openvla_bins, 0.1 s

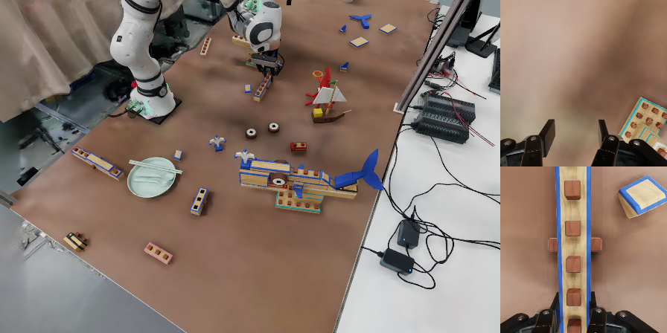R 93 -447 1383, 2 57 82, -93 -29 22, 32. L 194 -835 1374, 1 56 83, -3 83 -56, 52. Camera 901, -1 -57 -82

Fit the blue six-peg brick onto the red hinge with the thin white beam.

128 126 125 128 128 128 1 128 128 128 128 128 128 152
